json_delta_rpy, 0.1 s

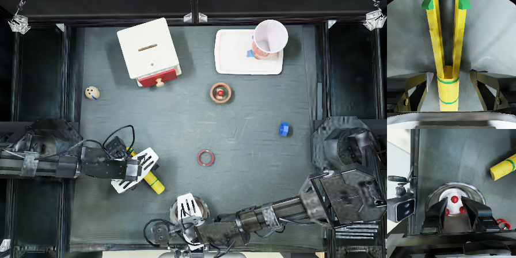R -202 34 15, -5 27 -96, 97 24 2, 33. L -75 156 16, -10 -10 -99, 67 -74 1, 51. Camera 3 -6 849, 8 1 -100, 0 -100 -1

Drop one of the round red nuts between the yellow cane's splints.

{"right": {"position": {"x": -0.3, "y": 0.3, "z": 0.6}, "rotation": {"roll": 0.2, "pitch": -0.2, "yaw": -0.2}, "grip": 0.00}, "left": {"grip": 0.18}}
